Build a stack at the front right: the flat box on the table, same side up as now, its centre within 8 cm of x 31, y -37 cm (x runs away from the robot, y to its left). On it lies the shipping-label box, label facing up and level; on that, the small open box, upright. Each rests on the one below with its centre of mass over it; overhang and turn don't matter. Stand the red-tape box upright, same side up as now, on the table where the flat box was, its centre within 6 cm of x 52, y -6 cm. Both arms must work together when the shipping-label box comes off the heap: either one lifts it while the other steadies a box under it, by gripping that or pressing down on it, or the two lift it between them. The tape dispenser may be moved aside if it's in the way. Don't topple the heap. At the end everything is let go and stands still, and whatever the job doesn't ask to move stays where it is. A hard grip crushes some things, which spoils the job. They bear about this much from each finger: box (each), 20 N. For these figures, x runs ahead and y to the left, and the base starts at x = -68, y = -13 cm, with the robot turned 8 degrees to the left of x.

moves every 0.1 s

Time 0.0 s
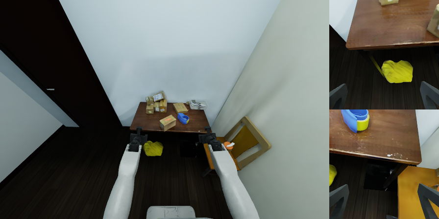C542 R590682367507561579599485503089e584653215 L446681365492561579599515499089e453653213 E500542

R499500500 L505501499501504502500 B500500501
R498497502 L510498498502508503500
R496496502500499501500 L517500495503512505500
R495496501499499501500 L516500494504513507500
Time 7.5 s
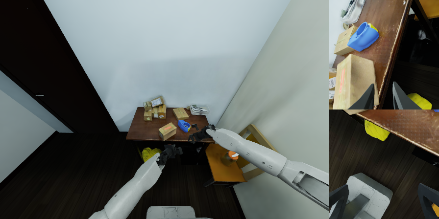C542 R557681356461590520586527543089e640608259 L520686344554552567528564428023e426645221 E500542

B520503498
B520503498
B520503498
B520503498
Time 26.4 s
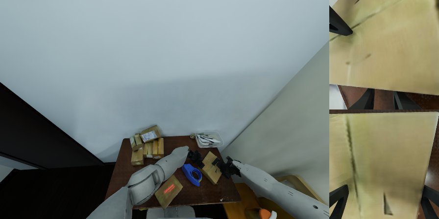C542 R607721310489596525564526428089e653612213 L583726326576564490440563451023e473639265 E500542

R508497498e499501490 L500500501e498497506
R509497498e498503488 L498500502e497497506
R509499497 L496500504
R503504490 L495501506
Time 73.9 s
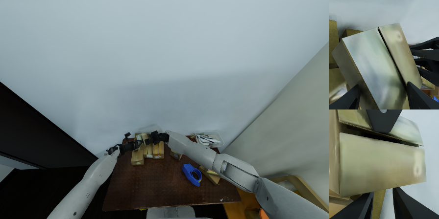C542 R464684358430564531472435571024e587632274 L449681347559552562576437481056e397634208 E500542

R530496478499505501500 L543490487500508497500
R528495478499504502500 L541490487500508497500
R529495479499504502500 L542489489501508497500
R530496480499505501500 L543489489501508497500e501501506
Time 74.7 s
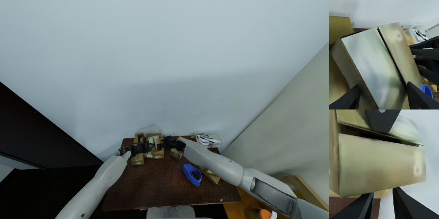C542 R491682347436564542485436575024e611633258 L474679339568553550571438468057e399635211 E500542

R529499480499505502500 L544492489500507497500
R529498480499504502500 L545491489500507497500e505503511
R528497481499504501500 L544491489500508496500e503502513
R528497481500504502500 L543490489500508496500
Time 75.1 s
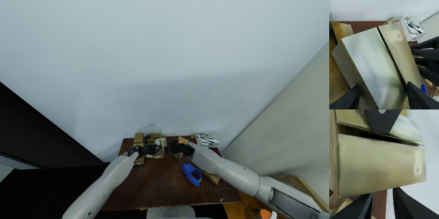C542 R504682342440565547490436576024e621632250 L487679336571554545569438464057e401636214 E500542

R527496482500504502500 L543489489501508496500
R527498482499504502500 L544491488501508496500
R529499482499504501500 L546492487500508496500
R529498482500504502500 L546491487499508496500e509504515
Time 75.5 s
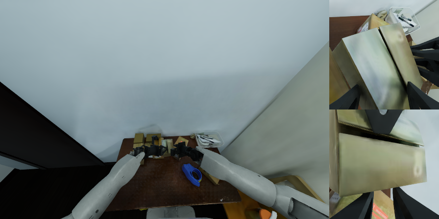C542 R518682337444565552497436577024e631628241 L500679332575553539566438458057e405638218 E500542

R528498482500504502500 L545491487500507496500e507503516
R528498482500504502500 L544490487500508496500
R528497482499504501500 L545490487500508496500
R528498483499504501500 L545491487499507496500
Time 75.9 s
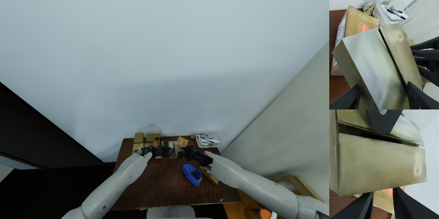C542 R530682333448564556503436577024e639624233 L512679329578554533563438453057e407639223 E500542

R529499484500504501500 L546491487499507495500
R529499483500504502500 L547492486499508495500e514504518
R528500482499503502500 L546493485499508496500e511502520
R528498483500503502500 L545491487499508496500
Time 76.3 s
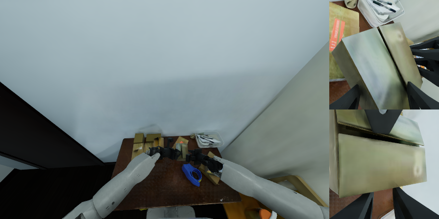C542 R545682327453565560510436576024e648616224 L527679325580554525558438448057e413641229 E500542

R528497484500503501500e516484477 L545489488500507495500
R527498485500503501500e515484478 L545491487499507496500
R526501482500504502500 L546493485499507496500e519504518
R528502480499504502500 L547493484499508496500e518502521
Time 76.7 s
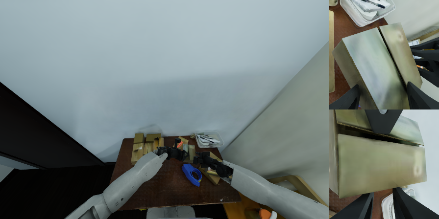C542 R557682324458564564515435575024e654610218 L538679323582554521555438444057e418643234 E500542

R527498484500503502500 L545492485499508496500
R526497486501503502500 L545489488499507495500
R528498486500503501500 L547490486499508495500
R527498485500503501500 L546492484498508496500e522501519
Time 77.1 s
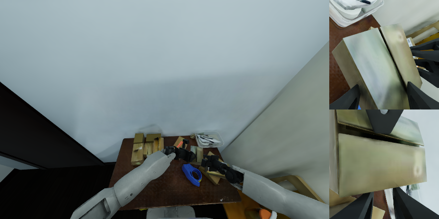C542 R572683318464564568522435573024e660600212 L554680320583554513550438439057e426644241 E500542

R528498484500503501500 L546492483498508496500e522500521
R528497486501503502500 L546491484498508496500
R526497487501503502500 L545489487499507495500
R527499487500503501500 L546491485499507496500
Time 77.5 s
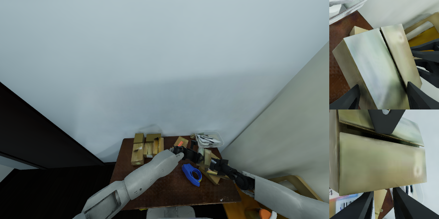C542 R585683314469564571528435571024e666590209 L567680317584554506545437436057e434644248 E500542

R529500486500503501500 L547493483499507496500e527499519
R527499487500503501500 L545493483499507496500e525497520
R527498488501503501500 L545492484498508496500
R528497490501503501500 L546489487499507496500
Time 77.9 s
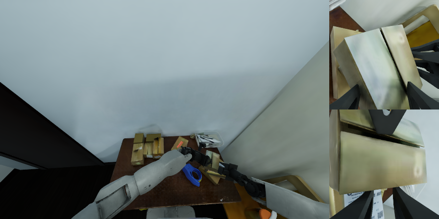C542 R598685308474564572533436569024e669580208 L580682313584553499539437433057e443643254 E500542

R527498490501502501500 L544490486499507496500
R527504491501503501500 L544496483499507496500
R527510490500504501500 L543503483498508496500
R515507494 L532501486498506497500e521494515
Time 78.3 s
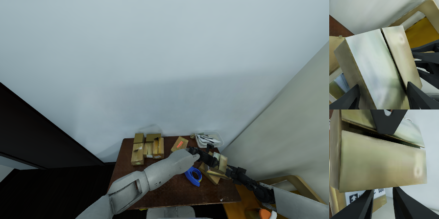C542 R610688303479565573538436567024e671574208 L593685310584553493534437430057e453642259 E500542

R506510499 L521503489498503497500e513495511
R499513503502498501500 L514507493499501496500
R497510505502498501500 L512505495499501497500
R494508504 L510507492
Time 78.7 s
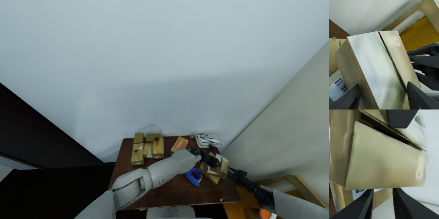C542 R613694303480564574538435566024e670577207 L595688310585552492532436430057e455641262 E500542

R492507504501498502500 L508509491
R495506501 L503508493
R496503497 L499506492
R498500497 L497505493
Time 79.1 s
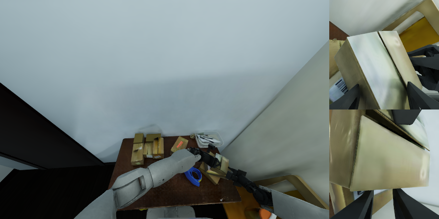C542 R613695303479563575539435565024e669580206 L596688311586550492531436430057e456641262 E500542

R499499497 L495506495
R501498498 L493506497
R503499498 L492506499
R505499498 L491506501
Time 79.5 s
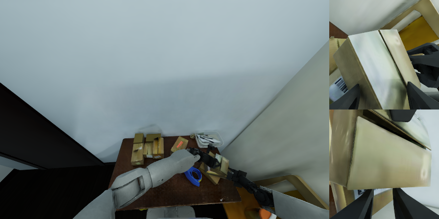C542 R612695302477563574539436566024e670579206 L595688310587549490529435430057e455641262 E500542

R506499499 L491506503
R505500500 L494505503
R505500501 L496505502
R504499501 L496505502
R505499501 L496505502e496498503
